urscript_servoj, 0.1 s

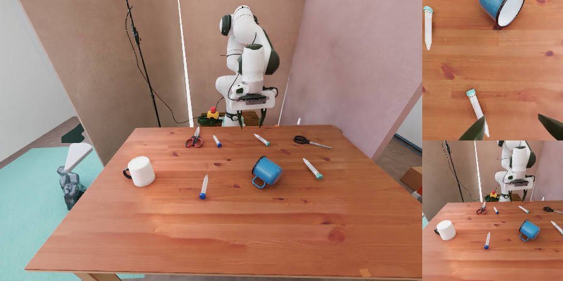R joints -7 -27 8 -149 7 129 43, 414 20 98, 6 4 -100, -1 -100 -4, 84. Camera 1112 -184 490, -83 1 -55, 3 100 -4
servoj([-0.1218, -0.4635, 0.1472, -2.6081, 0.1236, 2.2490, 0.7590])
rq_move(0)

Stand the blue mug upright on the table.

servoj([-0.1194, -0.4541, 0.1409, -2.6001, 0.1293, 2.2637, 0.7271])
